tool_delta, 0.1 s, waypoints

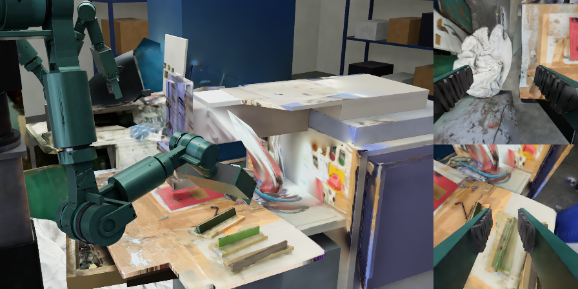R 62 530 1104, 46 68 57, 81 -6 -58, 34. L -364 393 1684, 22 97 12, 44 2 -90, 80. Camera 651, 0 33 94, 100 0 0

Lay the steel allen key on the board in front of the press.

R515471510507493492501 L498500500
